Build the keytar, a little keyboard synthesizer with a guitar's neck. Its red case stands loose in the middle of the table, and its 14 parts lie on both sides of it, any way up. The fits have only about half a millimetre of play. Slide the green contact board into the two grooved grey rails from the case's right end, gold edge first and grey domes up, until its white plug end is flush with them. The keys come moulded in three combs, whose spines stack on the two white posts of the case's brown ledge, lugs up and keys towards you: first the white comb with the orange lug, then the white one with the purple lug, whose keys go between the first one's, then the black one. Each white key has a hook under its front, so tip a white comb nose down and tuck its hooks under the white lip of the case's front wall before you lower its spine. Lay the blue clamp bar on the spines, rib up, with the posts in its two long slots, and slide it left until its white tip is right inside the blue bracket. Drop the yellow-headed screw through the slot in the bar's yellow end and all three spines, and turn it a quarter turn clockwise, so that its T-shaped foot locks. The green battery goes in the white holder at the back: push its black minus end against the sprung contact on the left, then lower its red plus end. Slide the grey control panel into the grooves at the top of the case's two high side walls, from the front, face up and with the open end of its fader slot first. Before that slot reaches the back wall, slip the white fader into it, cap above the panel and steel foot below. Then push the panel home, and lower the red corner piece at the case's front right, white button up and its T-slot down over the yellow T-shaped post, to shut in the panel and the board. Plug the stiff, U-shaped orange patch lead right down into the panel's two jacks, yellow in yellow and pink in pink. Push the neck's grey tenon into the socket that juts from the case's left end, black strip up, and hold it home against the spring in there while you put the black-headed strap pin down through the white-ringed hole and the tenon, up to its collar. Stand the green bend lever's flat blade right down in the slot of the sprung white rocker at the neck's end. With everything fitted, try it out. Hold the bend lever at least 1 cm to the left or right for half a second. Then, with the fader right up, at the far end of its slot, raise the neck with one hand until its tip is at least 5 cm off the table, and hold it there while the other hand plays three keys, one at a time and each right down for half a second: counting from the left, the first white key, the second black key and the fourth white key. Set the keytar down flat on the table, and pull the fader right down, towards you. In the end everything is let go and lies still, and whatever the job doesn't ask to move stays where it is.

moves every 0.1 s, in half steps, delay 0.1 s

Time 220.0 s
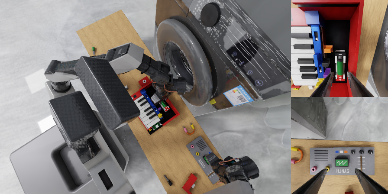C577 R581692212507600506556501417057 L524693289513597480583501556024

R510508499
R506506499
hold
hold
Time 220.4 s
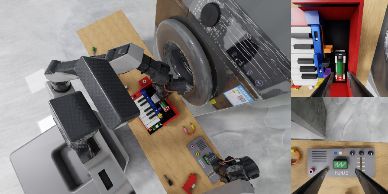C577 R582693212507600506556501417057 L524693289513597480583501556024

hold
R497518501
R493532500499500497500
R488530497
R490528501
R499524502
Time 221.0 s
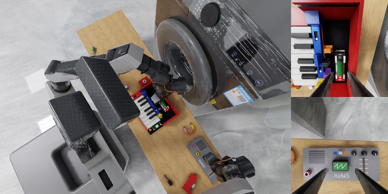C577 R582698212509599506556500417057 L524693289513597480583501556024

R499526502
R497518501
R496514502
R499514502
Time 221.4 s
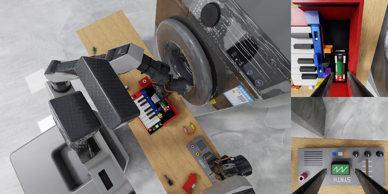C577 R582701212509599506556500417057 L524693289513597480583501556024

R499516502
R497516501
R496514502
R499512502
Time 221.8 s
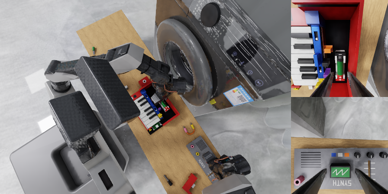C577 R582704212509599506556500417057 L524693289513597480583501556024

R499508502
R499504502
hold
hold
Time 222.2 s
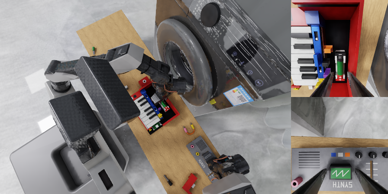C577 R582705212509599506556500417057 L524693289513597480583501556024

hold
R499500502500502500471
R499500502500502500471
R500500500500500500482
R500500500500500500486
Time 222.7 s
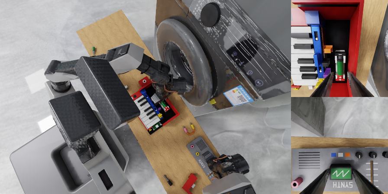C577 R582705212509599506555500417043 L524693289513597480583501556024

R500500500500500500485
R500500500500500500485
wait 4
R491472496 L487492513500508500500
R480444494 L475482527503516499500
R478422493 L470472535504518498500
R491440496 L483478530502510497500
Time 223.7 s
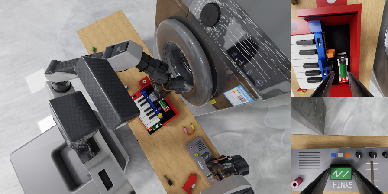C577 R578698212507600505555500417043 L520690292511597480588500548024

R490440493 L480486530501512498500
R480434490 L474492533503520499500
R479422489 L467492540504520501500
R492440495 L479490529504512498500
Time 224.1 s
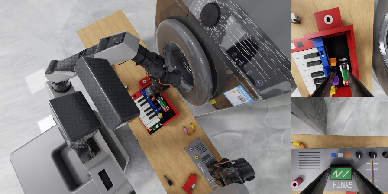C577 R575689210507600505555500417043 L516688297509598481593499537024

R486444507501488498490 L474488533504518498500
R475438517500476500490 L460488543504528498500
R481446518501480498490 L468490541503518499500
R488460526501476498490 L466486545504520498500
